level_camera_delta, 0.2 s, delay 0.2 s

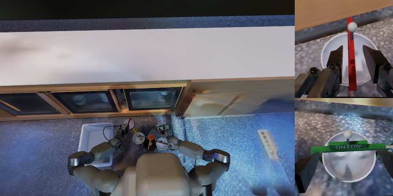R 173 1384 451, -17 71 68, 97 0 25, 83. L -195 1395 481, 24 57 78, 96 0 -29, 28. Camera 1508, 1 87 50, 100 -1 0

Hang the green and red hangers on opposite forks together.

R497511514500500500501 L503510516500500500499
